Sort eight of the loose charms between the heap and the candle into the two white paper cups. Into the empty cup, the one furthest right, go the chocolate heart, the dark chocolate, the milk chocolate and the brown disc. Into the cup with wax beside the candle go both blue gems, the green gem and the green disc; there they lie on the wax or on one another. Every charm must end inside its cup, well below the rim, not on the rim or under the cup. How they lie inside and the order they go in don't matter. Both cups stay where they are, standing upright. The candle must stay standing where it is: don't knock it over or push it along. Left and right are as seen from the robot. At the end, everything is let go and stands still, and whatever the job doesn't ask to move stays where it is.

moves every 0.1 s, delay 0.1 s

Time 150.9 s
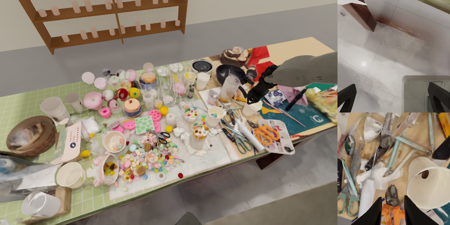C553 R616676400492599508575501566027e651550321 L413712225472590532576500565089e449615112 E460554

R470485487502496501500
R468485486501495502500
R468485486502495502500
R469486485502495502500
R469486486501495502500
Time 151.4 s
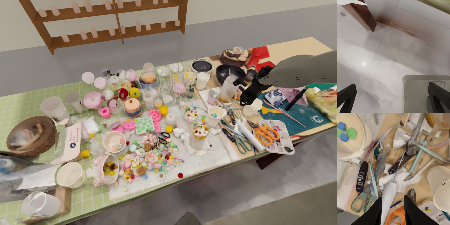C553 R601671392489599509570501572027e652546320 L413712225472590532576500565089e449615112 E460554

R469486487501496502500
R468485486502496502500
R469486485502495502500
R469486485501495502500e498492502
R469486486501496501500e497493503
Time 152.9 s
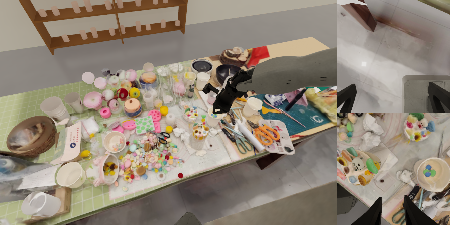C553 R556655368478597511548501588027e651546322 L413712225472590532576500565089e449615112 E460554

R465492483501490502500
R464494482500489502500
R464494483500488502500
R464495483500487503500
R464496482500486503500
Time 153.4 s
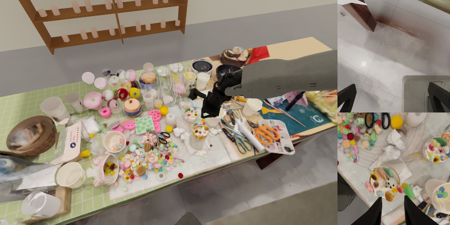C553 R540653360474596508530500595027e647554325 L413712225472590532576500565089e449615112 E460554

R466498483501486502500
R465500483501485502500
R465503483500485502500
R465506483500486501500
R466511484500487501500
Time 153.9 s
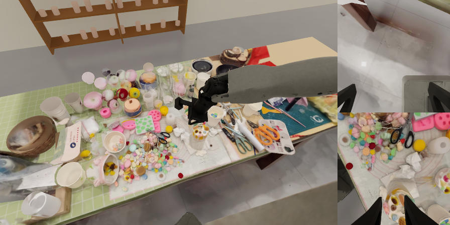C553 R524653351470595501504500600027e640565329 L413712225472590532576500565089e449615112 E460554

R468517485500488500500
R473523488500490499500
R476525490501492499500
R480528492501494499500
R484530493500496498500
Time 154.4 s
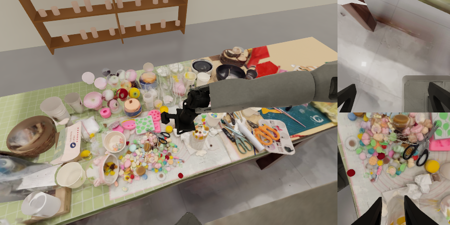C553 R513665345472596497486499599027e630579332 L413712225472590532576500565089e449615112 E460554

R486531494500495497500
R485531494501494497500
R485530495502492495500
R485530495502489494500
R485529497503487492500
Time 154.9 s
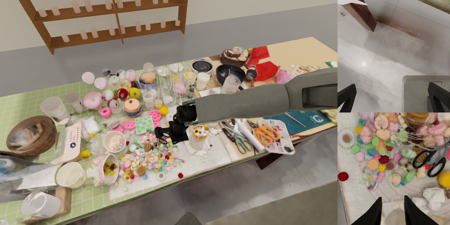C553 R508683341481598496474499597027e619590334 L413712225472590532576500565089e449615112 E460554

R484527500504485491500
R484523501504485492500
R484518502504487494500
R487512502503491496500
R490510503502496498500
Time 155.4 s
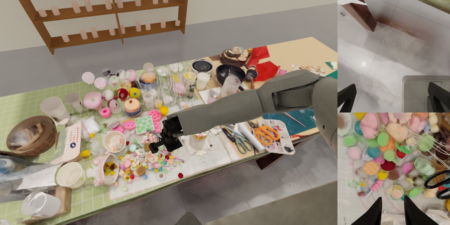C553 R505697339498600499452500588027e604595338 L413712225472590532576500565089e449615112 E460554

R494510502
R498511502
R499510500500499500500
R501508499
R499507497
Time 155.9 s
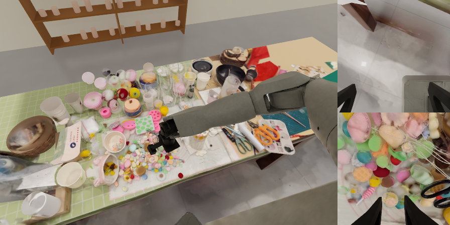C553 R503702340499600500450500587027e600597338 L413712225472590532576500565089e449615112 E460554

R498507499
R499508499
R500508499
R500505498
R500502498
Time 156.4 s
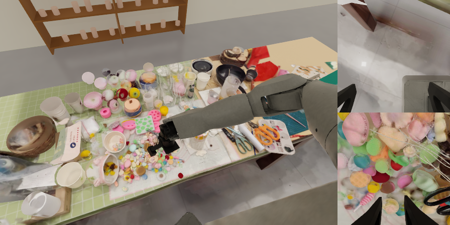C553 R503705340499600500450500586027e599599338 L413712225472590532576500565089e449615112 E460554

hold
hold
R504506496500499500495
R508513494500499499495
R508517494500499499492
R504517496500499499492
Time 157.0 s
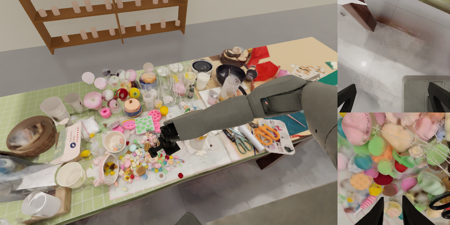C553 R505708339499600500449500586021e599600337 L413712225472590532576500565089e449615112 E460554

R499512498500500500492
R497508499500500501493
R499504499499500500494
R499502500
R502502505
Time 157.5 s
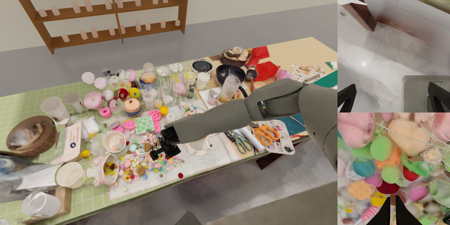C553 R505713338500600499449501586006e598602336 L413712225472590532576500565089e449615112 E460554

R506502509
R507501512
R507501514
R508502516
R509502516
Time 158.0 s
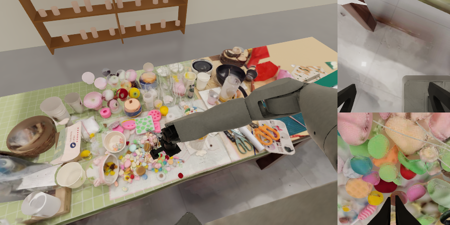C553 R505713339498600497448502585006e598601336 L413712225472590532576500565089e449615112 E460554

R508502512
R507502508
R507495506
R506488506
R500478501
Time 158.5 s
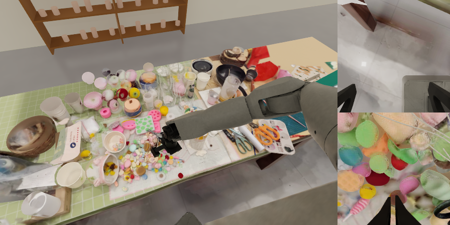C553 R506713342499600498448501585006e598601337 L413712225472590532576500565089e449615112 E460554

R489470498
R487480498
R490494500
R497503500
R499507498
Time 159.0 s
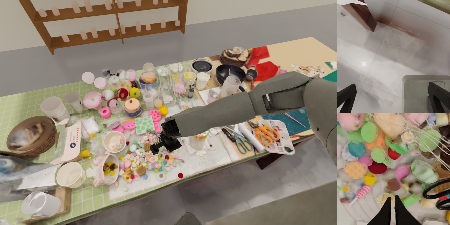C553 R506706343500600500449500586006e600597338 L413712225472590532576500565089e449615112 E460554

R498504496
R497501496
R497499497
R497498497
R497498497
R497498497
R498499498
R498499498
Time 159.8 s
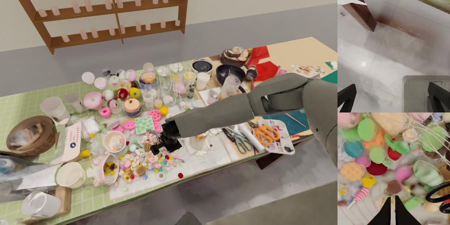C553 R506708343500600500449500586006e599598338 L413712225472590532576500565089e449615112 E460554

R499499498
hold
hold
hold
hold
R500502502501500501527
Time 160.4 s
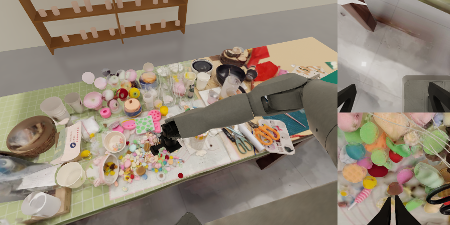C553 R506708342500600500449500586006e599599338 L413712225472590532576500565089e449615112 E460554

R499505503501500501527
R501509502500500500516
R500509501
R499507500
R499507499
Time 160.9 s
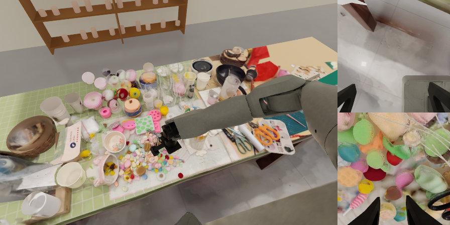C553 R506711343499600500449499586031e598600337 L413712225472590532576500565089e449615112 E460554

R500507500
R500507501
R500505501
R500502501
hold
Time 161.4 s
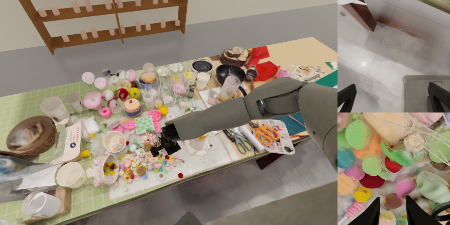C553 R505714343499600500449499586031e597601337 L413712225472590532576500565089e449615112 E460554

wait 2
R500500500500500500495
R500500500500500500495
R500499500500500500490
R500499500500500500490
R500499500500500500490
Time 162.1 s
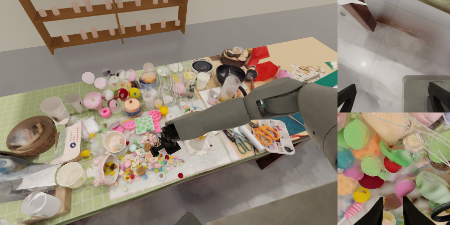C553 R505714343499600500449499586023e597601337 L413712225472590532576500565089e449615112 E460554

R500499500500500500490
R500499500500500500495
R500499500500500500495
R500499500500500500495
R500500500500500500505
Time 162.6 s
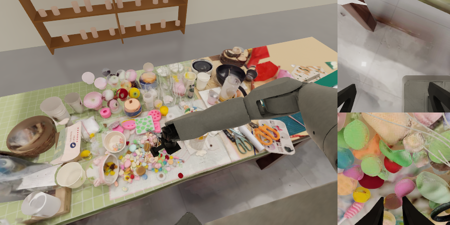C553 R505714343499600500449499586022e597601337 L413712225472590532576500565089e449615112 E460554

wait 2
R502494501
R505488501
R504477502
R503469505500501501500
R500453507500507504500
R499441507499511507500
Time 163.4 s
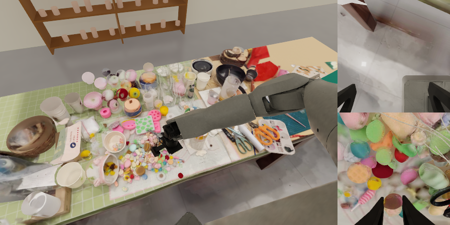C553 R506706341498600498449501586022e602597338 L413712225472590532576500565089e449615112 E460554

R502436507499513509500
R507440506498514508500
R511443503497515507500
R511444501497515508500
R518448504498516507500
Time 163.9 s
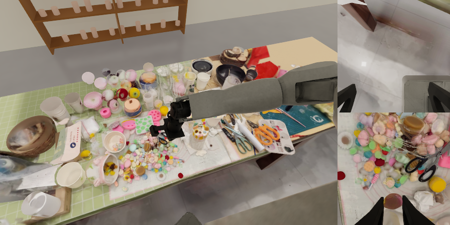C553 R504674343480598496472498596022e617586337 L413712225472590532576500565089e449615112 E460554

R526451509498517506500
R532462514499515504500
R532471520501514502500
R535484517500513500500
R536491513498512500500
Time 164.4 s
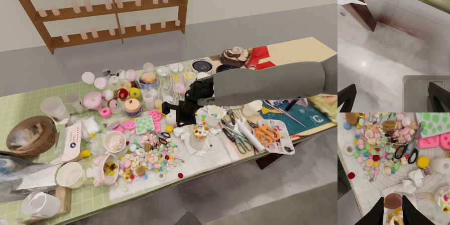C553 R515654349470595501500499600022e634571333 L413712225472590532576500565089e449615112 E460554

R536493515499510500500
R537494519501510499500
R537496521501510498500
R536498518500510498500
R535498518500510499500
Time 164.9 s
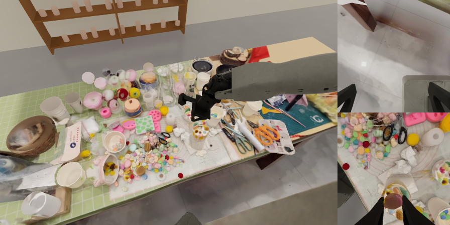C553 R531652356471596504517501598022e644559327 L413712225472590532576500565089e449615112 E460554

R536498519501510499500
R537499520501510498500
R537501518500509498500
R536501518500509498500
R537501518500509498500
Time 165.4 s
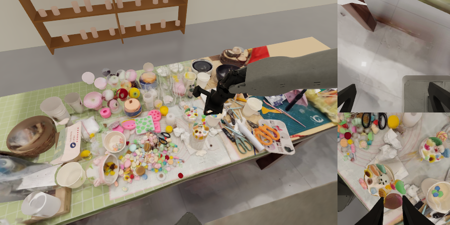C553 R545652364472596509532501595022e649550323 L413712225472590532576500565089e449615112 E460554

R537501519500509498500
R536501518500509498500
R535502518500508498500
R535503517499508498500
R536504517499508498500
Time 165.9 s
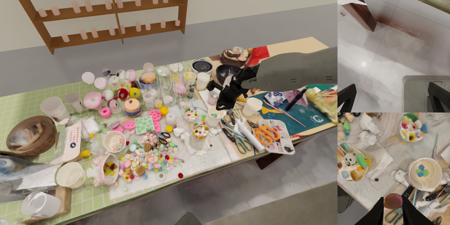C553 R561654372476596512546500589022e653543319 L413712225472590532576500565089e449615112 E460554

R535504517499507498500
R535505517499507497500
R535505518499507497500
R534506517499506498500
R535507517499506498500e499491501
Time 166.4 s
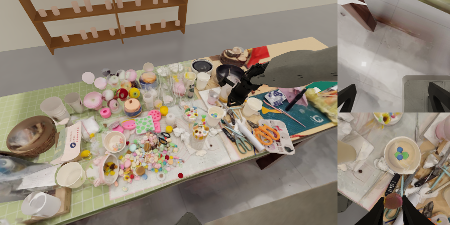C553 R579657382482598512557501582022e654540317 L413712225472590532576500565089e449615112 E460554

R535507516499506498500e498492502
R537509516498507497500
R540510516498507496500
R536509515498506497500
R533508515498506498500
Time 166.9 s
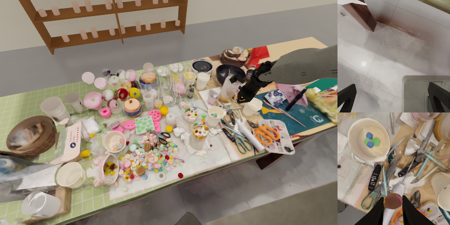C553 R595661390486598512566500575022e654538318 L413712225472590532576500565089e449615112 E460554

R532509515498506498500
R531509514498506498500
R531509515498506498500
R532509515498506498500
R533510515498506498500
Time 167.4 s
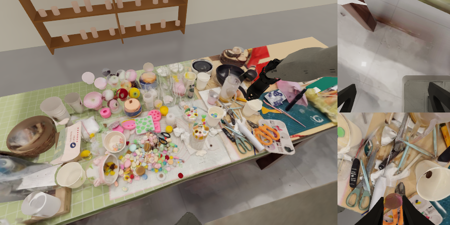C553 R611665398490599511573500568022e653541319 L413712225472590532576500565089e449615112 E460554

R532511514498506498500
R530511513498505498500
R518507507499503498500
R515508506499502499500
R514509506499502500500
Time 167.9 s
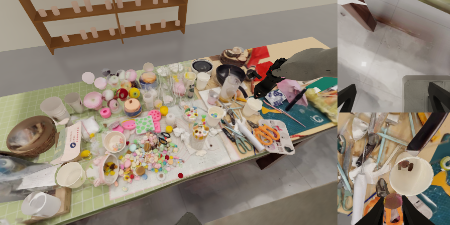C553 R624670405493599509579500561022e652546320 L413712225472590532576500565089e449615112 E460554

R516510508
R512508505499502499500
R508507503
R506506503
R505506502
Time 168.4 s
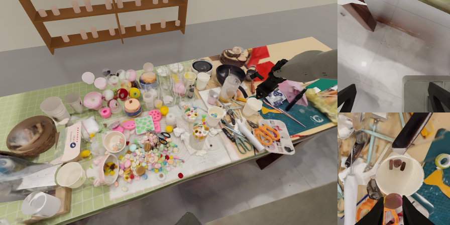C553 R630674408494599508581500559022e651550321 L413712225472590532576500565089e449615112 E460554

R505505502
R505505502
R506505502
R505504501
R502503500
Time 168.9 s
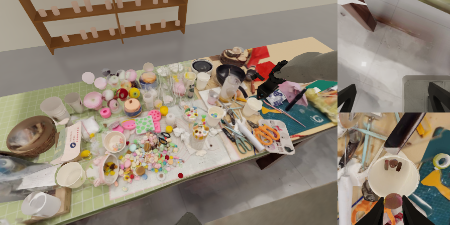C553 R633676409494600508581500559022e650553322 L413712225472590532576500565089e449615112 E460554

hold
hold
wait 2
R499509500
R499519501500501499500
R496529500
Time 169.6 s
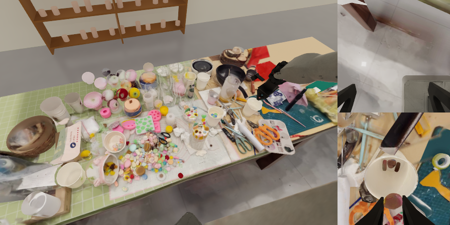C553 R634678410495600508581500559022e649555323 L413712225472590532576500565089e449615112 E460554

R494533499
R496523498
R497518499
R500515502
R502514503
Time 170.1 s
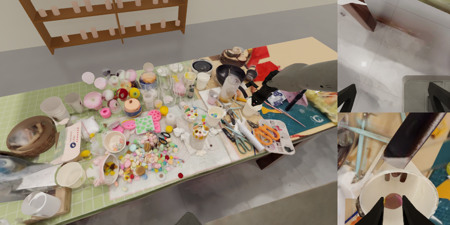C553 R632691409495600507581500558022e645565324 L413712225472590532576500565089e449615112 E460554

R499513501
R497512499
R497510499
R500508500
R500507501
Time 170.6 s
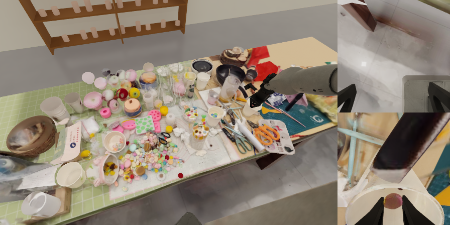C553 R632696410495600508581499558022e643570325 L413712225472590532576500565089e449615112 E460554

R499507500
R498507500
R499504500
hold
hold
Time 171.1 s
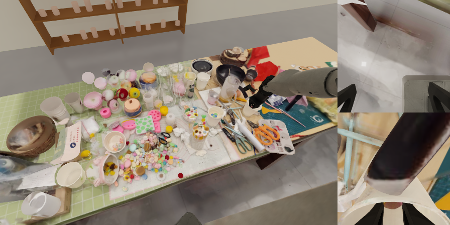C553 R632699410495600508581500558022e642573325 L413712225472590532576500565089e449615112 E460554

hold
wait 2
R500499500500500500514
R500499500500500500505
hold
hold
